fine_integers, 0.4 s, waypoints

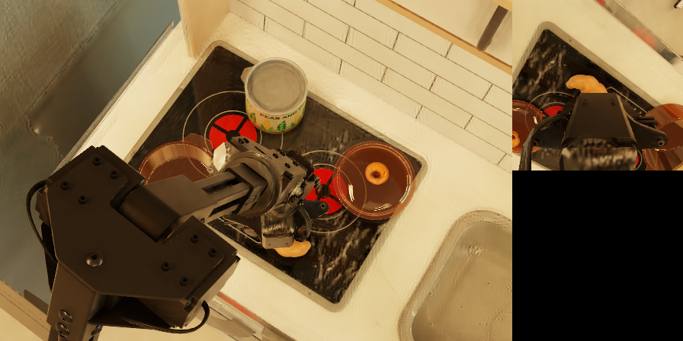R 282 -12 32, 2 0 -100, -64 77 -1, 32. Camera 92 -125 839, 26 19 -95, 59 -81 0
28189,-1167,3207,-10573,29391,-45,3186

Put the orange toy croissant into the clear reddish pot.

26829,4798,8112,-10844,29309,-35,0
